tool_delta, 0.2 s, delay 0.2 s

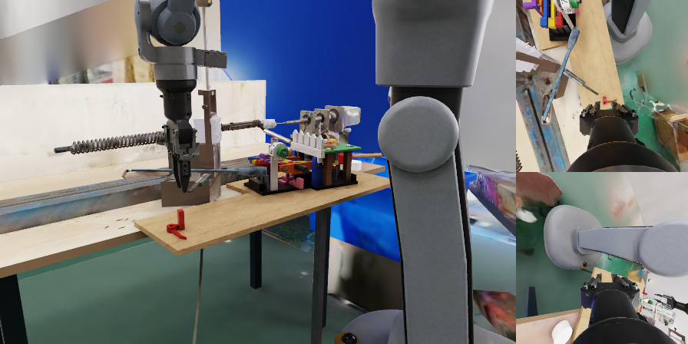R 378 245 1077, -33 71 -63, -32 -71 -63, 29. L -142 205 717, 0 100 0, 44 -1 -90, 33. Camera 307, 0 25 97, 100 0 0

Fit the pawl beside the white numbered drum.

R500500500500500500499 L495498516500500500499
